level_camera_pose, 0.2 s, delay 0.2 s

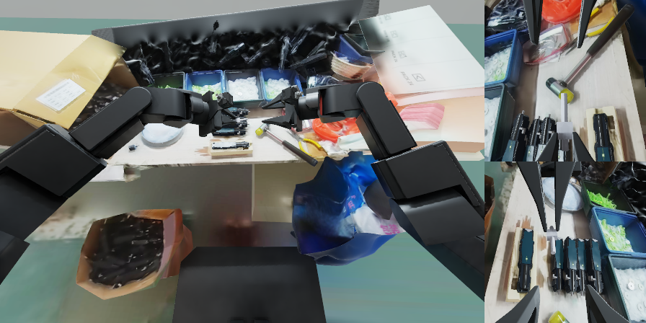R 65 376 365, -87 43 22, 2 -43 90, 36. L -28 393 360, 75 58 31, 7 40 -91, 10. Base. Camera 532, 0 87 50, 100 0 0
R516594341413543522502457590036 L493598340575558531507540409010 B500500500

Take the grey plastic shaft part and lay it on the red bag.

L497597340576559528502541409005
